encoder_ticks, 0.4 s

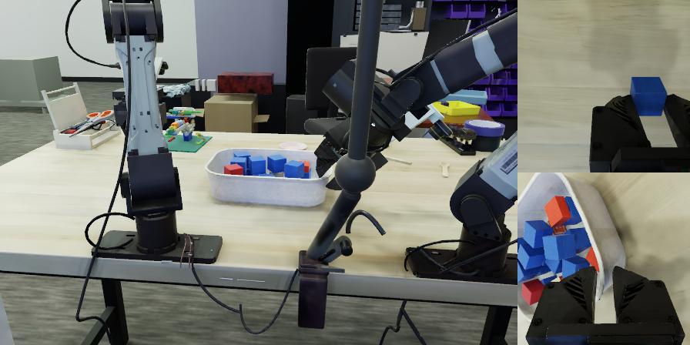R joints 64 59 27 -20 24 94, 193 -28 58, 62 32 -72, -40 -66 -64, 17. L joints 24 119 105 -77 0 22, 363 407 80, -1 -1 -100, 3 -100 1, 30. Camera -547 22 349, 93 10 -36, 11 -99 0
2778,2717,2356,1817,2325,3120,17,2317,3403,3247,1171,2051,2304,30

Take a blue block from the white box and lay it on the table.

2778,2717,2356,1817,2325,3120,16,2340,3423,3190,1249,2047,2345,18
